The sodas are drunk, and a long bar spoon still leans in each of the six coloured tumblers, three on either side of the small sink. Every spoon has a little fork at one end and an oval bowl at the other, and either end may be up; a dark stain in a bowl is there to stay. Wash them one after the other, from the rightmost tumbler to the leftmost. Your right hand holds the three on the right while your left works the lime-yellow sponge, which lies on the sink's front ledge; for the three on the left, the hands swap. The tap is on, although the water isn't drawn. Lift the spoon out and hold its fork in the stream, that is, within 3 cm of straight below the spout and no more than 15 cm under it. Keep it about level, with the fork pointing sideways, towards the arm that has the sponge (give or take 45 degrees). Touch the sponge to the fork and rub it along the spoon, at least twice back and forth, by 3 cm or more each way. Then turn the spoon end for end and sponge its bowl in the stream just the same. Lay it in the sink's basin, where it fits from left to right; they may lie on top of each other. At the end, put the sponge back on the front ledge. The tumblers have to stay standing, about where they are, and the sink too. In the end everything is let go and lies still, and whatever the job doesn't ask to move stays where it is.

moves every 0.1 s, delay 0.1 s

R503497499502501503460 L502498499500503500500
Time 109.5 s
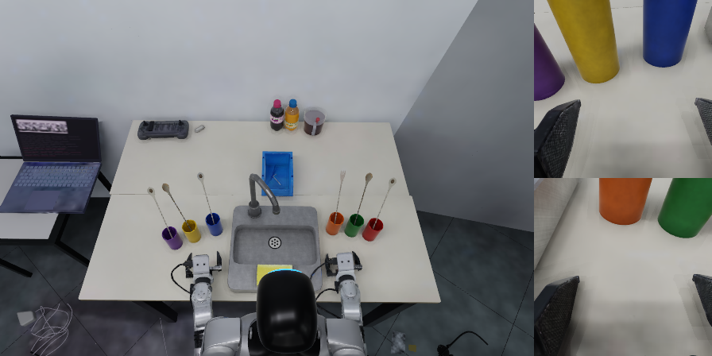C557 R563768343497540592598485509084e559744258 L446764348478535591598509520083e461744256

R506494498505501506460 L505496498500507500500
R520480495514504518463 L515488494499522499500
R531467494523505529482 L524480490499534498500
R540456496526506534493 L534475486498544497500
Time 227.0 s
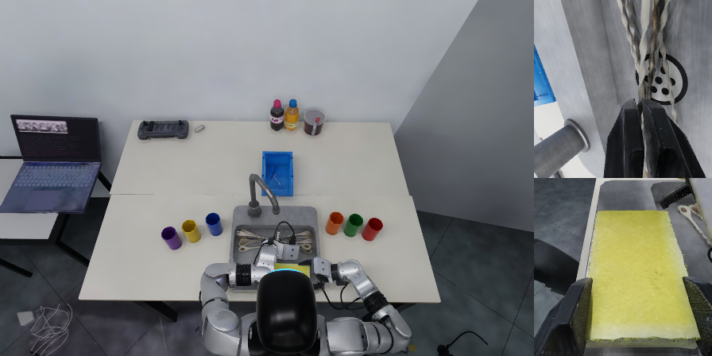C557 R525755321406534499499498600058e583728278 L508767357510575566490567426004e465727311

R501506494497499500527 L503502499498499500514
R501504494498499500527 L504499500500501500514e504503498
R501503495498499500519 L505497501500501500510
R500503495 L504496502
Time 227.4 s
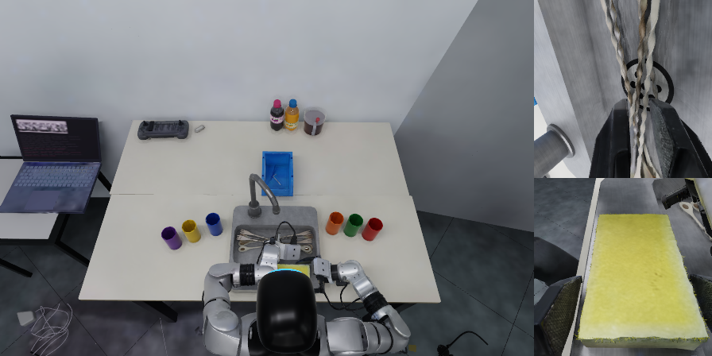C557 R526755321406534499498498600082e583728278 L507769356508577564492564424016e467727311

R500503496 L504496501
R500502497 L505496501
L504496501
L503498501
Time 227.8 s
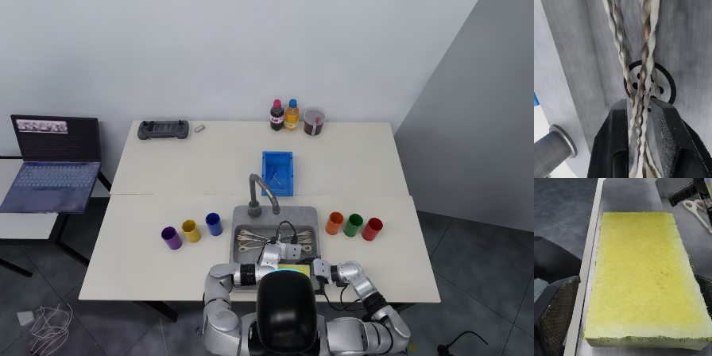C557 R526756320406534498498499600082e583728278 L508768357508576564491565424017e468728311

L502499500
hold
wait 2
R500495500 L500495500502500499500
R500490500 L500490500503500499500
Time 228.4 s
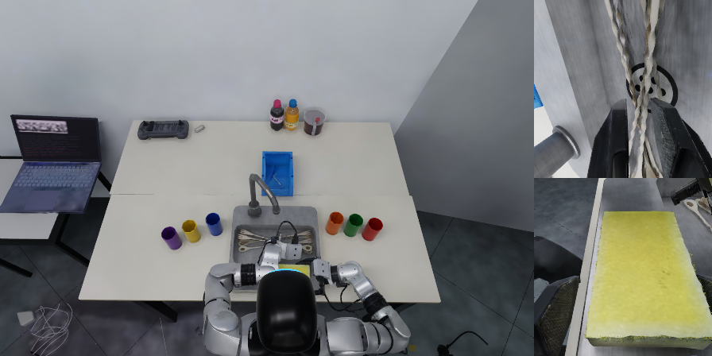C557 R525756320406535497497500600082e584727278 L508767357509576565491565425017e467727312

R502475501 L496482502507501497500
R504463502500502501500 L489477505509501497500
R514466503500505501500 L470482511511502490500
R522475503501508502500 L456488516510503484500e445516460
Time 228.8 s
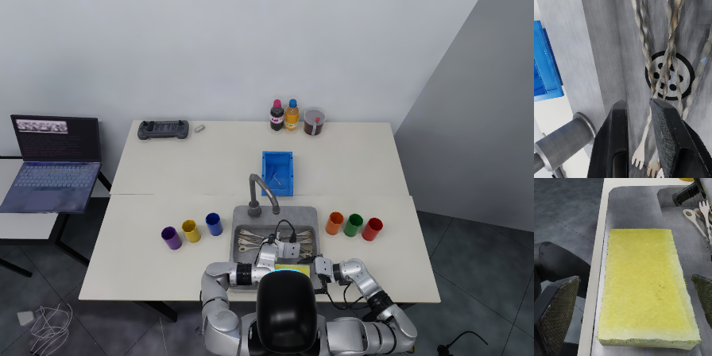C557 R528747318407536497498501600082e587723276 L504761359513568572493573432017e460727307

R535485505502512502500 L442483511515498477540
R542488506503513502500 L442469506522495472540
R541491508504512501500 L439458494529486472540
R537492509504511500500 L442451486532480473533
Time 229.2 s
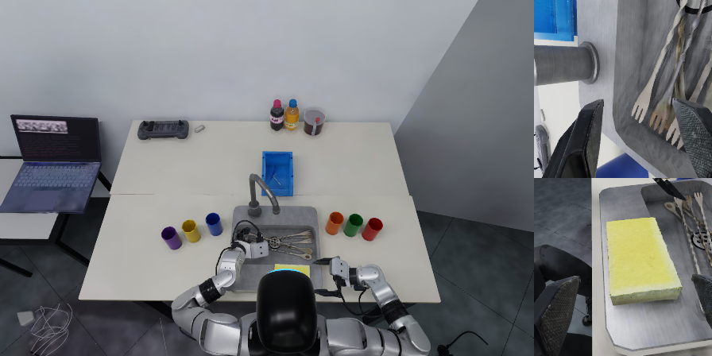C557 R540745318407535510512503599082e589717269 L480757360522549584522582447062e444732287

R524493508504507500500 L460457488526483481520
R515494506503505500500 L474467494518489489507
R507495505502502500500 L491482498509496495500
R505497504 L496495497503499498500
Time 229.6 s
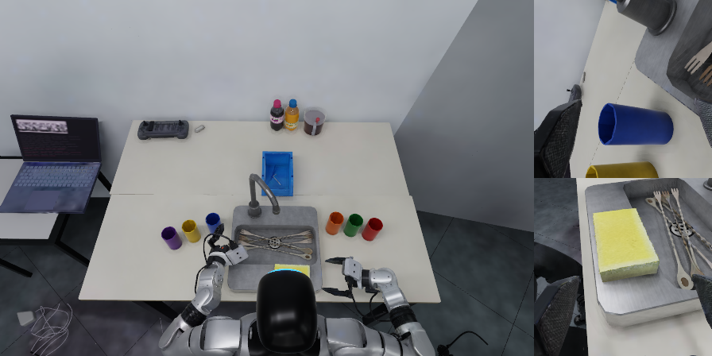C557 R546744319408535516518501598082e590715266 L469745358512524596543586473082e440734271

R503497504 L500501497
R503497503 L501503497
R503498503 L500504497
R503497503 L500505497
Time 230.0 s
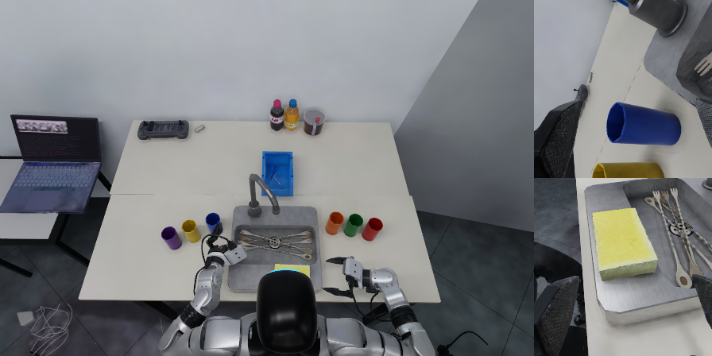C557 R546744319408535516518501598082e590715266 L469744358513522597544586475082e440734270

R502498503 L500504497
R501498502 L500501498
hold
hold
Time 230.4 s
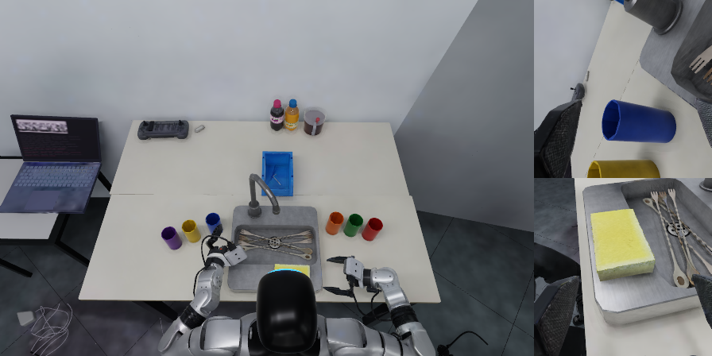C557 R547744319408535517518500598082e590715266 L469745357513523596544586473082e440733270

hold
hold
hold
hold
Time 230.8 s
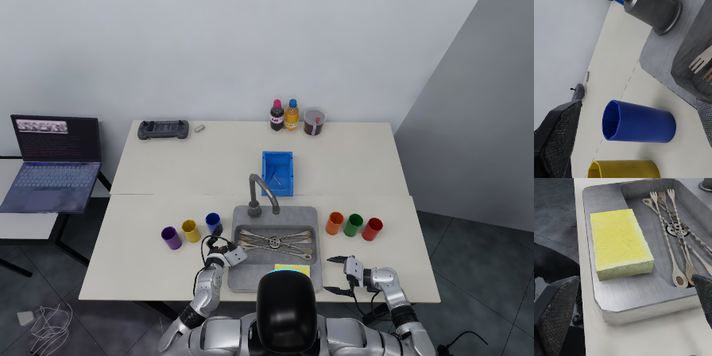C557 R547744319408535517518500598082e590715266 L469745357513523596544586473082e440733270

hold
hold
hold
hold
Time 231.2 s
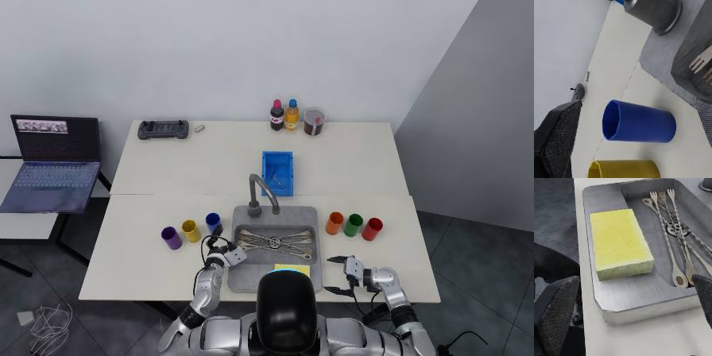C557 R547744319408535517518500598082e590715266 L469745357513523596544586473082e440733270

hold
hold
hold
hold
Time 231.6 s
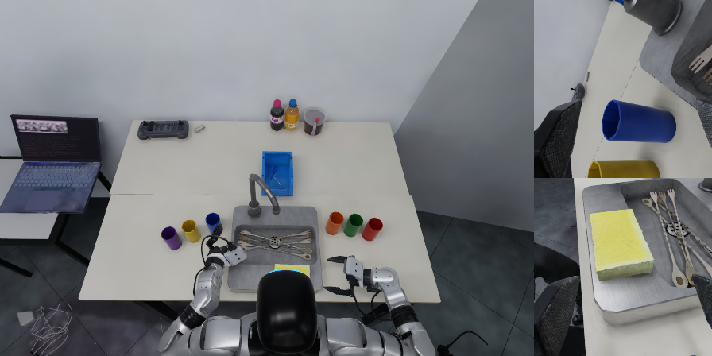C557 R547744319408535517518500598082e590715266 L469745357513523596544586473082e440733270

done
